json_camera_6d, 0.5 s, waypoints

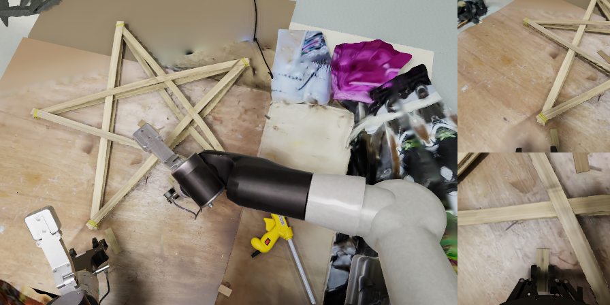R -115 78 1015, -24 11 96, 72 -65 25, 15. L -287 194 877, -27 -24 93, 90 -41 15, 40. Camera 987, 0 -36 -93
{"right": {"position": [-0.115, 0.078, 1.015], "rotation": [-0.650, -0.756, -0.081, 0.720, -0.646, 0.253], "gripper": 0.015}, "left": {"position": [-0.287, 0.194, 0.877], "rotation": [-0.350, -0.880, -0.322, 0.897, -0.413, 0.154], "gripper": 0.040}}

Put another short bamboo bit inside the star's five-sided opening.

{"right": {"position": [-0.115, 0.061, 0.981], "rotation": [-0.643, -0.755, -0.126, 0.715, -0.651, 0.254], "gripper": 0.000}, "left": {"position": [-0.286, 0.194, 0.877], "rotation": [-0.350, -0.880, -0.322, 0.898, -0.413, 0.153], "gripper": 0.040}}
